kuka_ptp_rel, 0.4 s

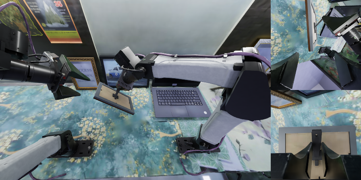R joints 55 103 83 -31 9 68, 269 81 157, 49 41 -77, -13 -84 -53, 19. L joints 6 55 68 -73 34 -36, 183 217 268, 48 -51 -72, 35 -64 69, 80. Camera -72 11 555, 63 -3 -78, -3 -100 1

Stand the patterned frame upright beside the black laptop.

R: PTP_REL {A1 0.02, A2 0.06, A3 -0.05, A4 0.05, A5 0.02, A6 -0.35}
R: GRIP(0.0)
L: GRIP(80.1)
